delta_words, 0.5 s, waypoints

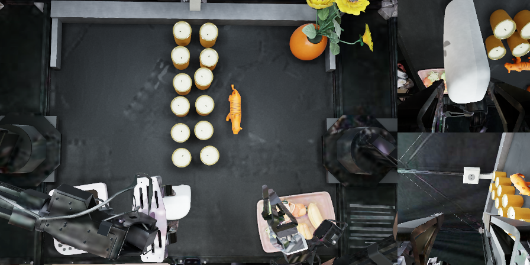R 167 630 -84, -29 0 96, 5 100 2, 55. L -41 632 -117, 32 95 3, -9 0 100, 51. Camera 856, 3 100 7, 100 -3 0

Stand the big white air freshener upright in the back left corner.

R right 0 close 1 L left 118 up 18 away 108 ccw 25 tipright 1 close 41
